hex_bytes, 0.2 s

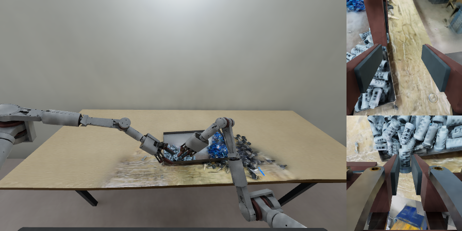R 47 596 420, -51 86 8, 85 51 -14, 15. L -6 579 393, 76 64 -11, -15 0 -99, 51. Base. Head 0 36. Camera 679, 0 59 81, 100 0 0

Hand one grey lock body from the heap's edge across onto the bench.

7B47E580786880C7F8FFF8008008008008008005B8800800800800800
